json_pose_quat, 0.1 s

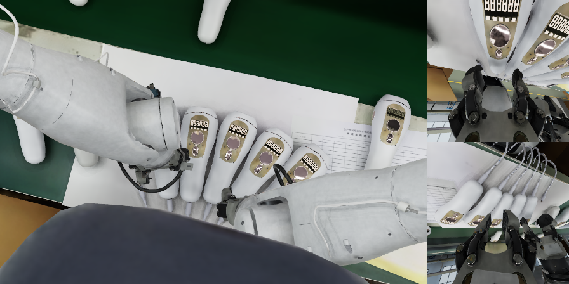R 229 -47 100, 14 19 -97, -33 93 13, 24. L 261 104 72, -11 -5 -99, 39 -92 0, 59. Camera 190 -10 974, 16 4 -99, 24 -97 0
{"right": {"position": [0.229, -0.047, 0.100], "rotation": [0.086, -0.163, 0.979, 0.083], "gripper": 0.024}, "left": {"position": [0.261, 0.104, 0.072], "rotation": [0.014, 0.978, 0.199, -0.059], "gripper": 0.059}}

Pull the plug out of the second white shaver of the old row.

{"right": {"position": [0.228, -0.047, 0.100]}, "left": {"position": [0.261, 0.105, 0.066], "rotation": [0.014, 0.979, 0.195, -0.058], "gripper": 0.058}}
